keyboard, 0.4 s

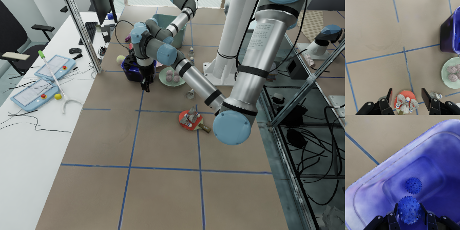R -197 893 1082, 0 100 0, -66 0 75, 53. L -116 691 678, 2 100 7, 24 -7 97, 69. Camera 988, 1 82 58, 100 -1 0

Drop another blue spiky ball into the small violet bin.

R> s1 x41
